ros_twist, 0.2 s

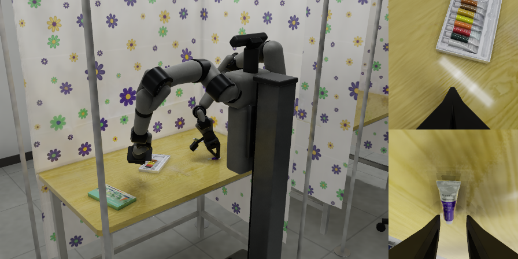R 264 -84 22, -26 -27 -93, 85 -52 -9, 29. L 306 319 84, 50 -40 -77, -63 -78 0, 0. Camera -1088 1146 823, 73 -59 -34, -63 -78 0

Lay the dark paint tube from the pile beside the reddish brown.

right_twist: {linear: {x: 0.001, y: -0.002, z: -0.021}, angular: {x: 0.02, y: -0.01, z: 0.00}}
right_gripper: {position: 0.030}
left_twist: {linear: {x: 0.000, y: 0.000, z: 0.000}, angular: {x: 0.00, y: 0.00, z: 0.00}}
left_gripper: {position: 0.000}
